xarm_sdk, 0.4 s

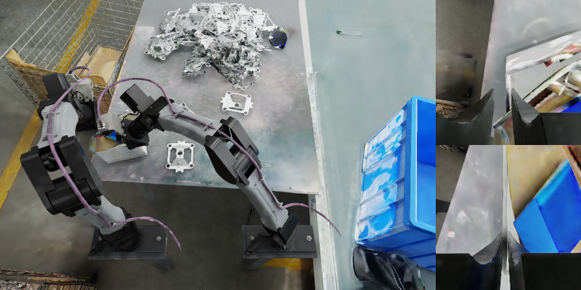R 281 254 91, -16 72 -68, 96 27 7, 4. L 345 373 114, 53 5 -84, 10 -99 0, 18. Camera -150 -18 876, 49 -2 -87, -1 -100 2
right.set_servo_cartesian([281.2, 254.0, 90.7, 174.3, -46.9, 110.1])
right.set_gripper_position(43)
left.set_servo_cartesian([345.3, 372.6, 114.0, 179.7, -32.4, 5.9])
left.set_gripper_position(175)

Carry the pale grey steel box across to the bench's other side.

right.set_gripper_position(0)
left.set_servo_cartesian([346.7, 372.1, 96.5, 179.8, -31.4, 5.8])
left.set_gripper_position(169)
